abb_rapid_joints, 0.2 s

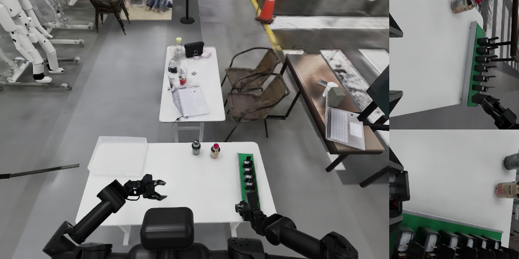R joints -38 -104 87 -134 -83 4 -21, 312 -365 145, 63 13 -77, 20 -98 0, 56. L joints -16 48 -36 -115 26 27 -45, 397 62 179, 14 -85 -51, -99 -16 0, 69. Camera -62 -56 1307, 62 -4 -78, -3 -100 3
T_ROB_R: MoveAbsJ [-38.1,-104.4,86.8,-134.2,-82.6,3.7,-21.5], vmax, fine, tool0;
T_ROB_R: g_MoveTo 55.6;
T_ROB_L: MoveAbsJ [-15.9,48.3,-35.5,-114.6,25.9,27.2,-44.6], vmax, fine, tool0;
T_ROB_L: g_MoveTo 69.2;

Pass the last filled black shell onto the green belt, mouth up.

T_ROB_R: MoveAbsJ [-37.2,-105.9,90.1,-132.4,-85.2,-1.6,-23.6], vmax, fine, tool0;
T_ROB_R: g_MoveTo 14.8;
T_ROB_L: MoveAbsJ [-13.5,50.0,-33.7,-116.6,27.5,28.5,-41.7], vmax, fine, tool0;
T_ROB_L: g_MoveTo 70.4;
